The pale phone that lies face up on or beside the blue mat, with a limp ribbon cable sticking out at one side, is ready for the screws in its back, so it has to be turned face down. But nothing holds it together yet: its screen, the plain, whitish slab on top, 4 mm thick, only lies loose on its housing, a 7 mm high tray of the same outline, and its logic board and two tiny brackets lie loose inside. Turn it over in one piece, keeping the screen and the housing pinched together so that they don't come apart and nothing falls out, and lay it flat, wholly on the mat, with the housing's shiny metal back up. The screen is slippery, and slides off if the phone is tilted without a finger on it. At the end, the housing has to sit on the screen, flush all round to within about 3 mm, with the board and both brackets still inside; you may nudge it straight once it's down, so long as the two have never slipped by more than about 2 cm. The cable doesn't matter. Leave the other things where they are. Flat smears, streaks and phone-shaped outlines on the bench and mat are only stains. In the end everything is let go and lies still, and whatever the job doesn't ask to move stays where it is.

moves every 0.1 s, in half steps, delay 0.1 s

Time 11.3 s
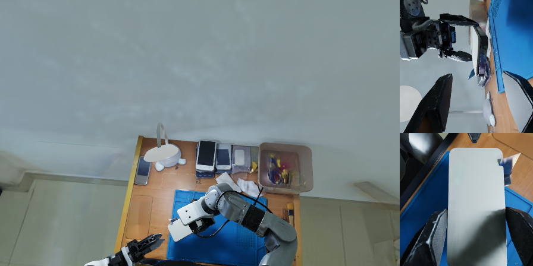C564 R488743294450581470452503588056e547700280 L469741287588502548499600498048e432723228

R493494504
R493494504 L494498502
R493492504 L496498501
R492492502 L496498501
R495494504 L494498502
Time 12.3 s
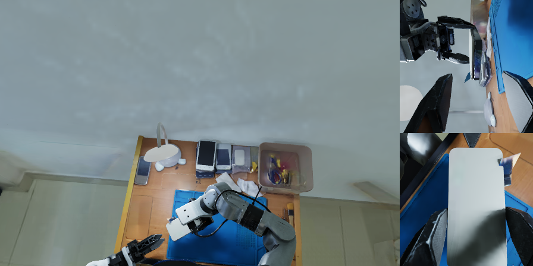C564 R487742295450581470452502588056e547700280 L469742287587501548499600499048e432723228

Re501492504
hold
R501502498
hold
hold
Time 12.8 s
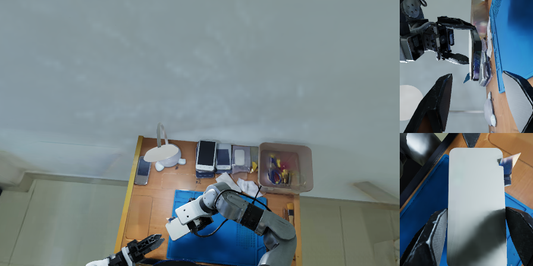C564 R487742295449581471452501588056e547699281 L469742287587501548500600499048e432723228

hold
hold
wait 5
L507500504500500500494
L514500506500500500494
L522500510500498500492
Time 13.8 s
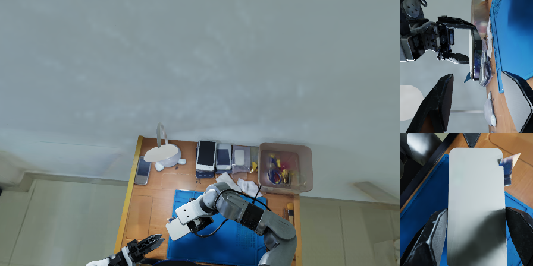C564 R487742295449581471452502588056e547699281 L469742287587501549500600499045e432723228

L524498511500500500495e499500502
L524496511e490496503
L522496512
L522498510
L519500509
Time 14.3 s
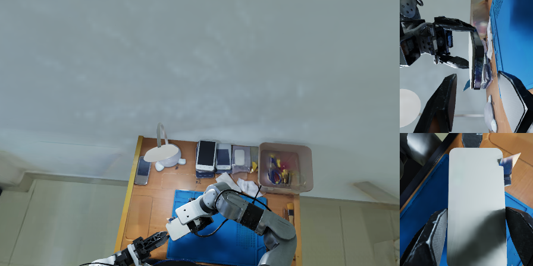C564 R487742295449581471452502588056e547699281 L473742289587501549499600498039e432723229

L519500509502500499500
L517500507e496498501
L512498505e494496500
L509498501
L506498500499500498462
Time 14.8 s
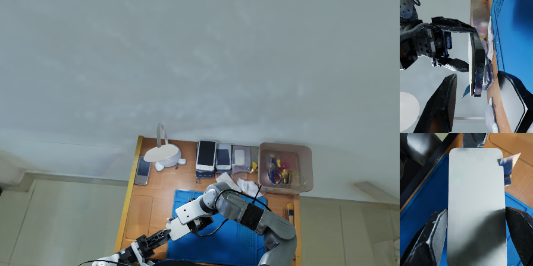C564 R487742295449581471452502588056e547699281 L475742290587501549499600499039e432723229

L506498500500500500462
L506498500500500500476
L506498498500500500490
L504500499500500500490
L502500499500500500490
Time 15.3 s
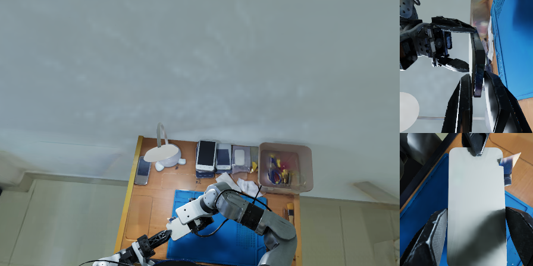C564 R487742295450581470452502588056e547699281 L476742290587501550499600499011e432724229

hold
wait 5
R498500499500500500528
R498500499500500500528
R499500498498498501523
R504502499498500499506
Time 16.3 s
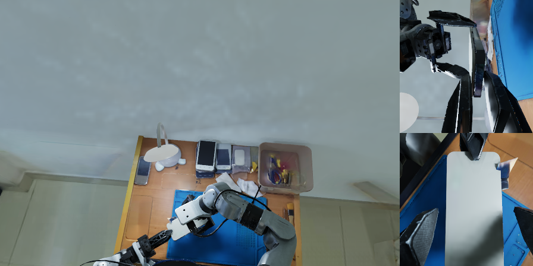C564 R486742295449581471452501588081e547699281 L476742291587502550499600499011e433724229

R504502499
hold
hold
R516500505501500498500
R529500514503500495500
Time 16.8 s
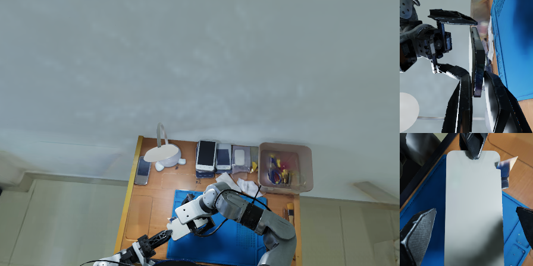C564 R487742295449581471452502588082e547699281 L476742290587501550499600499011e433724229

R551498528504498493500 L500500500480500489490
R564496539505500490500 L500500500462500478490
R550496535506500494500 L499496502466500477490
R543496531508500493500 L499492502445498465490
R543498531508498491500 L499496502418498452490
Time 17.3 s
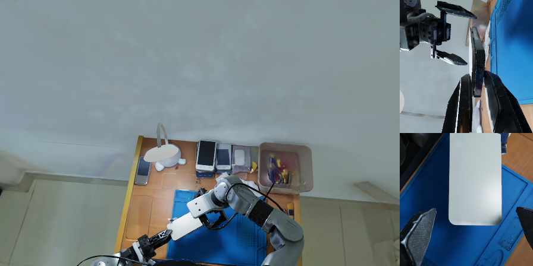C564 R497742300453584471452503588082e550696280 L476743290587503549508598480011e432724230

R540504528511500488485 L499488502394496434490e465480509
R523510520511500488485 L499488502386496428490e452470506
R512514511510500486478e500486506 L499496504380496428490
R509516508509500487486e497484509 L505498503376496425490
R507516504507500488480 L504498501377498427490
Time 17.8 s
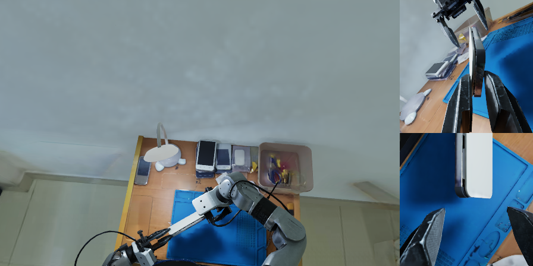C564 R502743304462589477451501587056e551694280 L476743290587503549545537418011e425718232

R506518500505502488486 L504498501377498427490
R505516503507500488479 L505498496378500429490
R504516505509500487486 L507498496380500428490
R505516509510500486480 L506496494381502428490e487484504
R505516509510500486486 L507494496381502428490e490490509
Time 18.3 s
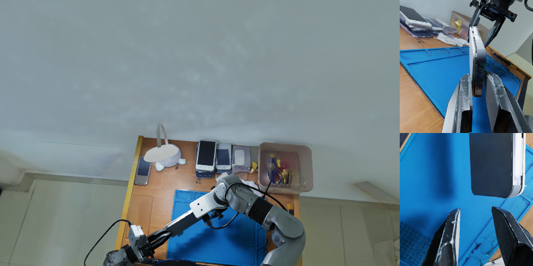C564 R502746303468592479451503587027e550693281 L476743290586504551544446428011e419713233

R504512507509500489486 L504490499394502434490
R504510507508500491492 L504488499406502441490
R511514501505502494500 L508494498438502467490
R515518495505504496500 L510504497463504488490
R527530485503510497500 L520516492473510508490e506508500
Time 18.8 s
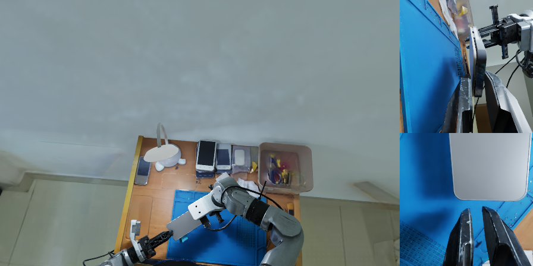C564 R503748303473594482452503587010e550693282 L477743289587505549515402484011e417712235

R536536481503514497500 L528518489474512512490e510512499
R527528485503512497500 L521510494482508510490
R522522489504508499500 L515510495484508509490
R520522492504508499500 L516506499485506507490
R524524490503508497500 L516504499487506506490
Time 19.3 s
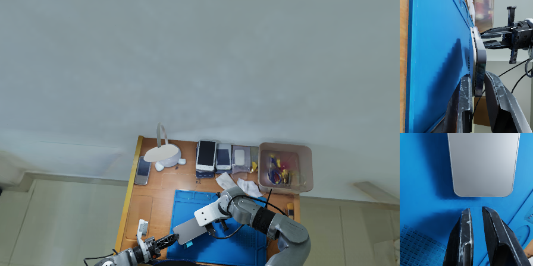C564 R509755298471594484460503591010e554695277 L482748287589523540524403502011e419713236

R517520493504506499500 L515504495489506504490e514516498
R515516495503504497500 L514500498492506502490e517520493
R515514495503504497500 L509498503494504502490
R515512495 L501506502496502507490
R515514495503504497500 L504504501495502504490
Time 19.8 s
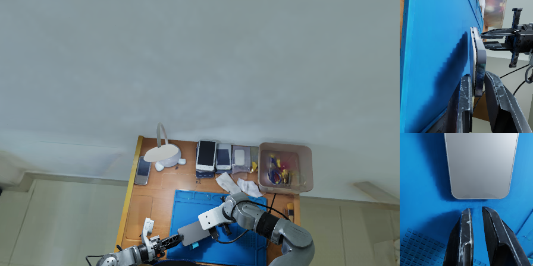C564 R510757297471595486463503593010e556696275 L484750286589529535528404509011e421716236

R515514495 L507498502494502502490
R513512496501504498500 L507500502494502502490e518516497
R512508498 L504500501e517516493
R508506500
R507504502 L493500504
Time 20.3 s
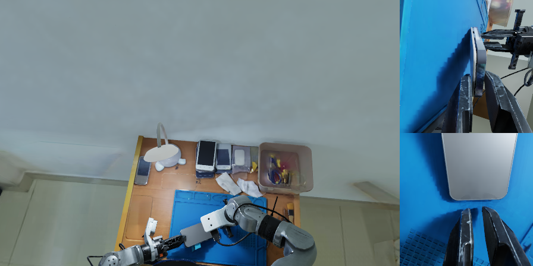C564 R512759296471595486465503593010e557697274 L486750285589532533529405513011e423718236

R506504500 L495500504
R506504500 L497500503
R504502501 L497500503
hold
hold
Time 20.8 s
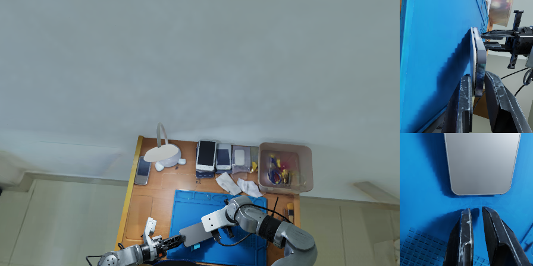C564 R513759296471595487465502594010e557697273 L486750285589532533529405512011e423718236

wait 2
L501504502
L501508502
L500510500
L500512500
L500514500e517516495
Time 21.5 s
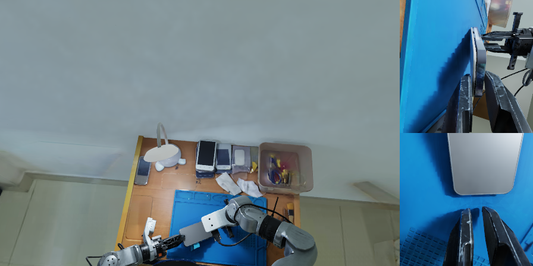C564 R513759296472595487465502594010e557697273 L485751285589530533528405512011e423718235

L500500500500500500490
L500500500
hold
hold
hold
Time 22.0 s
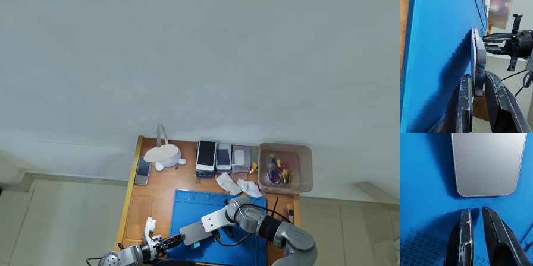C564 R513759296472595487465502594010e557697273 L485751286589530534528405512011e425720235

R492502502
R487502506
R483502507
R486500509
R485502507
R491500505
R490500501
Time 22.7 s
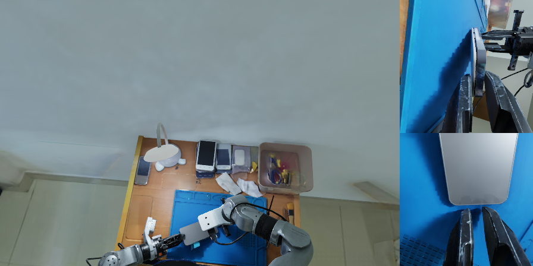C564 R510760297471595487465502594010e555698275 L485751286589530534528405512011e425720235

R489500499
R489500499
R492498500
R491498499
R491498499
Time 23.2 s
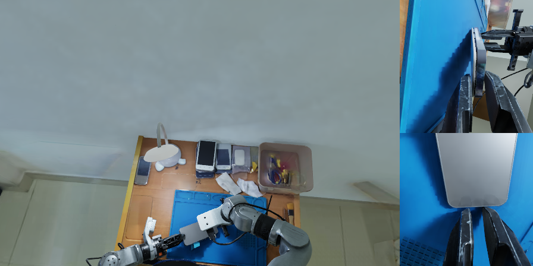C564 R510760297472595487466503594010e555698275 L485751286589530534528405512011e425720235

R491498499
R491498499
R493498498
R493498498
R493498498
R496498499
R496498499
hold
R495500497
R492502494
R492502494
R493500496
R493500496
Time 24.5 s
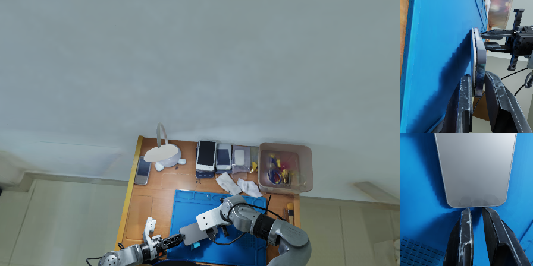C564 R510760297473596488466502594010e554698275 L485751286589530534528405512011e425720235

R494502495
R494500495
R493500496
R492500494
R492500494
R493500496
R494500495
R492502494
R494502494
R492500494
R492500494
R492500494
R492500494
R492500494
R492500494
R492500494
R492500494
R492500494
R492500494
R492500494
R492500494
R492500494
R492500494
R499500496
R504500499
hold
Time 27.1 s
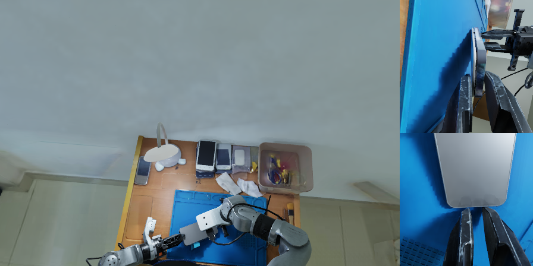C564 R509760297473596488466502594010e554698275 L485751286589530534528405512011e425720235

hold
hold
hold
L500500500499500498540
L500500500499500498540
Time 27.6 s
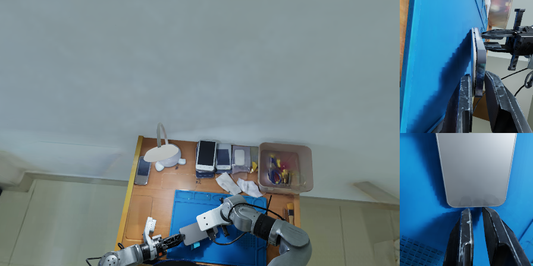C564 R509760297472595488464501593010e555698275 L485752286589531534529405512015e425720235

R506504500 L501494502501498496540
R514504504499506496500 L499494504503498497523
R514504504499506496500 L499494504503498497510
R509502501
R507502502
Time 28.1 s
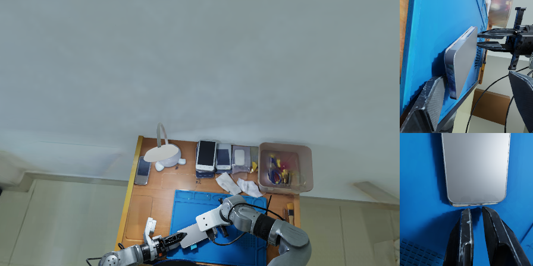C564 R509760296471595487464502593010e555698275 L486751286589530534528405512061e425720235

R504500501
hold
L495502497
L491502497
L481502493e505502488
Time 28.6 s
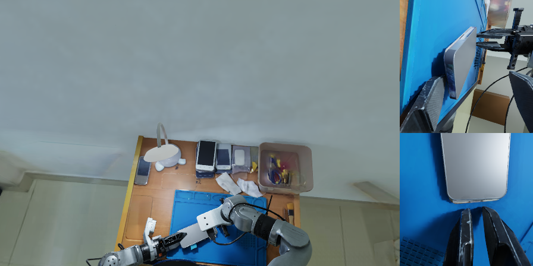C564 R509760297472595487465502594010e555698275 L485751286589529534527404512062e425720234

L474502489e502500487
L469502489
L469502487
R505494503 L466490485
R510488505 L462478485
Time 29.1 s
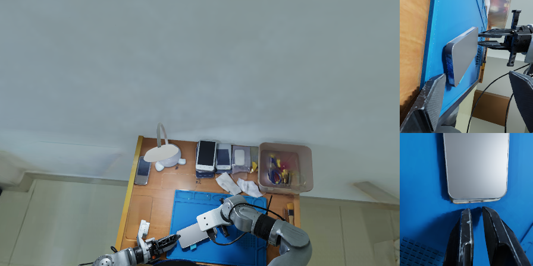C564 R509760297472595487465502594010e555698275 L480751284589530535528405511062e425719232

R510464505502498499540 L466462485500502500509e488484481
R505442503501498502540 L472452490499500496509e492488481
R499448502501498502540 L482462497499500496517
R496466501501500502540 L491476499499500498512
R496480501501500502528 L498486501499500498507
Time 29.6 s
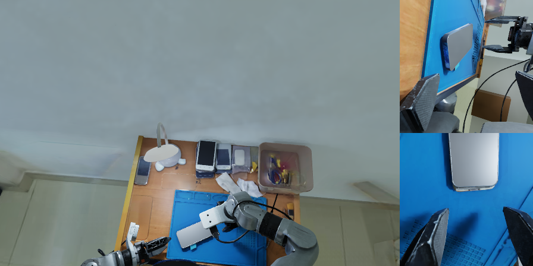C564 R511752297472595488465502594062e558694275 L474745281589531535529405512078e422716228

R499482502500500500512 L499488498
R499482502 L499490498
R499484502 L499492498e510510497
R499490502 L499494498e510510499
R499494504 L499494498
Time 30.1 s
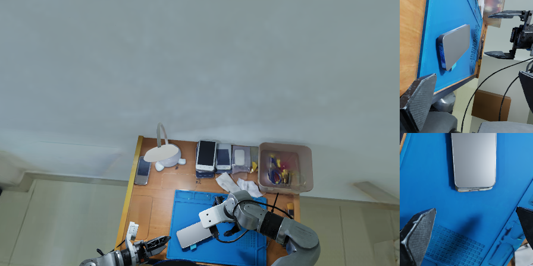C564 R511749297472595487465502594081e558692275 L474743282589530535528405512082e422716228

R499496504 L496500499
R499496504
R499498504
R499498504
hold
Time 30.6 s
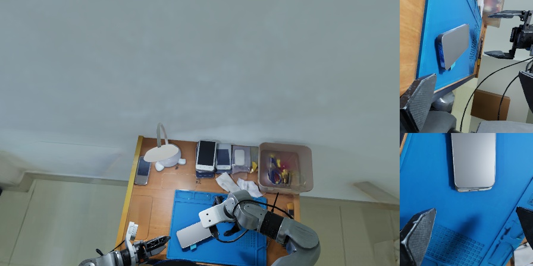C564 R511749297472595487465502594081e558692275 L473743281589530535528405512082e423716228

hold
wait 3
R481504493499498504500
R464510486498496507500
R442518476495496512500
R436524469494494514500
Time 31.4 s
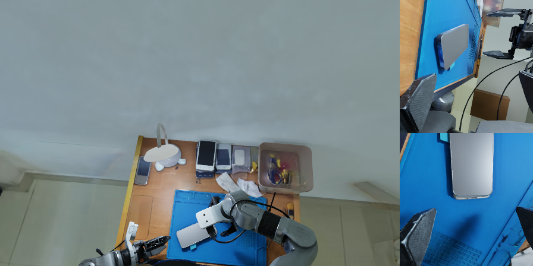C564 R507749296469594487463501593081e556694276 L473743282589530535528405512082e423716228

R442524468493494512500
R453524475495496510500
R462524478496498507500
R469524480496498507500
R476520484497498505500
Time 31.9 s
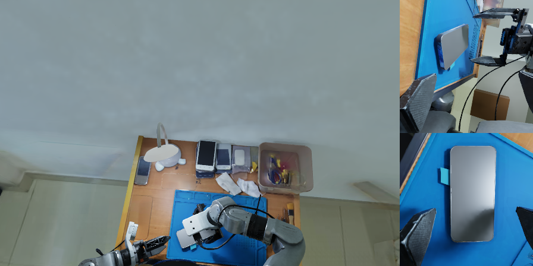C564 R495753291460590482460501592081e551700277 L473743282589530535528405512082e423716228

R486522490
R493524492
R500524494
R500522494
R500518494
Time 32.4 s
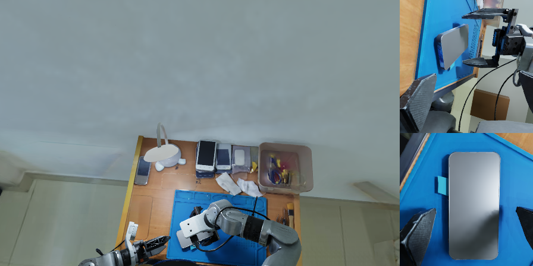C564 R493757290459589481460501592081e549702277 L473743282589530535528405512082e423716228

R498516494
R498518494
R498518492
R500514492
R500508492
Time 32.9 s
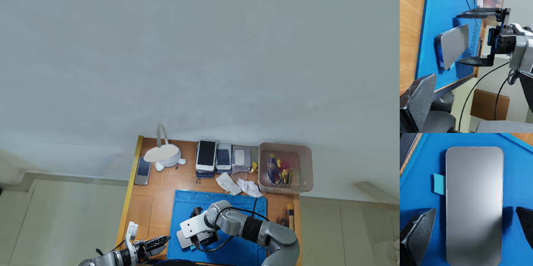C564 R493760291459589481461501592081e549703276 L473743282589530535528405512082e423716228

R500506492
R500506494
R500506494
R498504494
R499502496
hold
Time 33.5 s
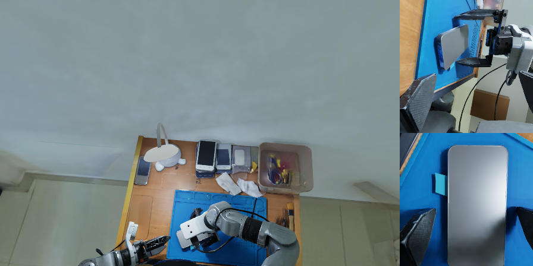C564 R493760290459589481460501592081e549704276 L473743282589530535528405512082e423716228

hold
R499500498498500501460
R498498499498500501460
R500498500498500501460
R501498502500500500460
R503498503500500500460
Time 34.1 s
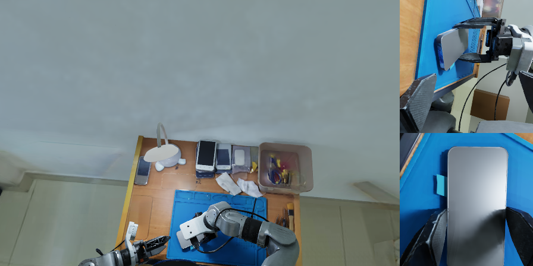C564 R493760290459589481459501591056e549704276 L473743282589530535528405512082e423716228

R506498505500500500460
R508498506
R509498508
R506498506
R504498505
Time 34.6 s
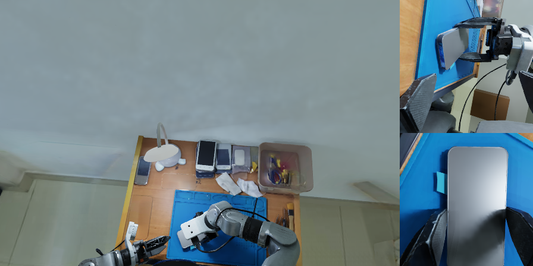C564 R493760290459589481459501591056e549704276 L473743282589530535528405512082e423716228

R504498505
R504498505
R504498505
hold
hold
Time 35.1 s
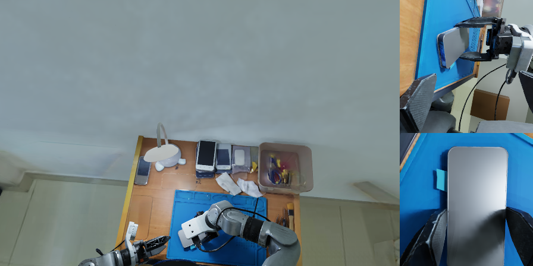C564 R494760290459589481459501591056e549703276 L473743282589530535528405512082e423716228

hold
hold
R498500501500500500528
R498500499500500500528
R498500499500500500523
R498500499500500500505
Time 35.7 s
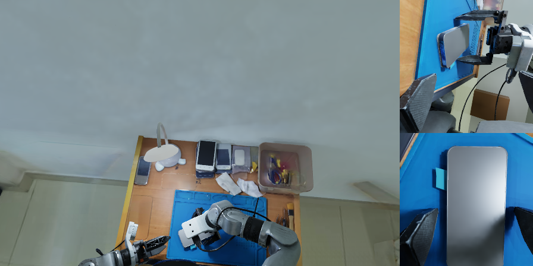C564 R494760291459589481459501591079e549703276 L473743282589530535528405512082e423716228

hold
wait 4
R502490499
R502480499
R519456509
R539440517
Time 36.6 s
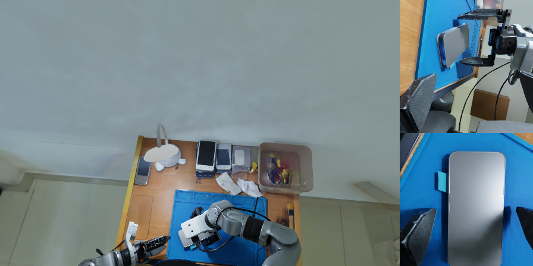C564 R494758291459589481459501591081e550702276 L473743282589530535528405512082e423716228

R546440521
R537448518
R520468511
R508484506
R501494502
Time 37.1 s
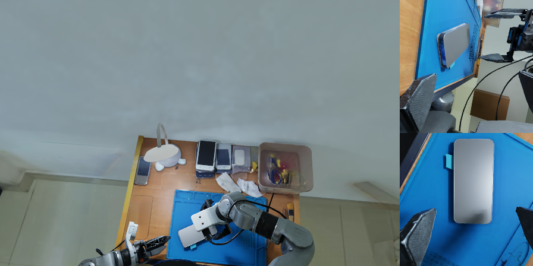C564 R501748294459589481460501591081e556696276 L473743282589530535528405512082e423716228

R503496503
R503496503
R504498505
R501498504
hold
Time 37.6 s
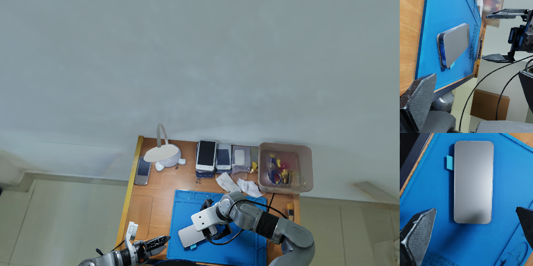C564 R501748294459589481459501591081e556695276 L473743282589530535528405512082e423716228

hold
hold
hold
hold
hold
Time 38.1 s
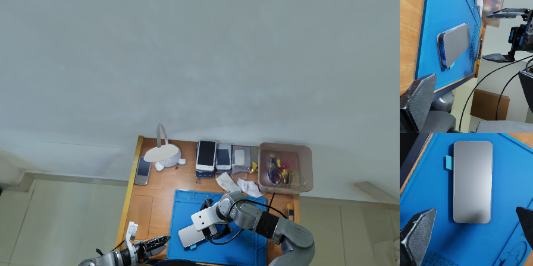C564 R501748294459589481459501591081e556695276 L473743282589530535528405512082e423716228

hold
hold
hold
hold
hold
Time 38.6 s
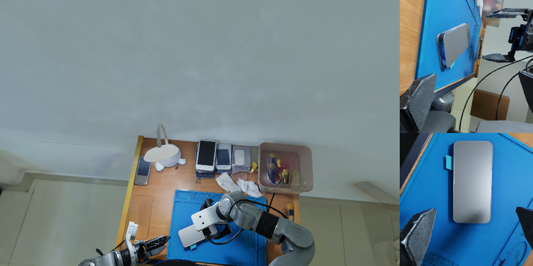C564 R501748294459589481459501591081e556695276 L473743282589530535528405512082e423716228

hold
hold
hold
hold
hold
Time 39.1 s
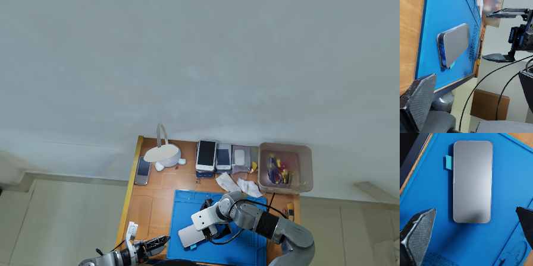C564 R502748294459589481459501591081e556695276 L473743282589530535528405512082e423716228

done
